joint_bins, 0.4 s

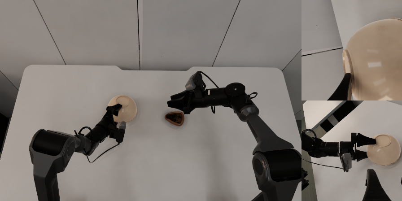R joints 2 106 -72 71 65 -78, 380 -85 278, 15 88 -45, 77 -39 -50, 33. L joints -23 128 -40 17 -50 86, 415 132 75, 75 -43 -49, -44 23 -87, 77. Camera 24 14 1043, 42 -3 -91, -2 -100 2

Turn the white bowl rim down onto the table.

128 128 128 128 128 128 85 128 135 127 127 123 131 92
